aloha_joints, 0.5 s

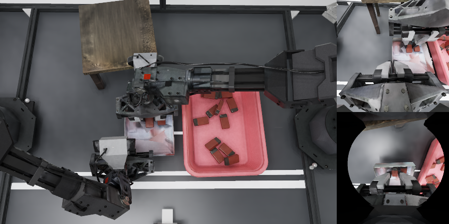R joints -7 41 -23 5 76 80, 35 47 55, -10 -1 -100, 5 -100 1, 22. L joints -27 28 15 -139 -80 40, -32 111 52, 74 4 -67, 5 -100 0, 2. Camera -172 0 795, 29 -1 -96, 0 -100 1
[-0.473, 0.480, 0.259, -2.432, -1.395, 0.702, 0.03, -0.127, 0.712, -0.404, 0.095, 1.327, 1.395, 0.38]

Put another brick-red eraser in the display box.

[-0.473, 0.480, 0.259, -2.423, -1.401, 0.702, 0.00, -0.127, 0.679, -0.426, 0.089, 1.365, 1.404, 0.64]
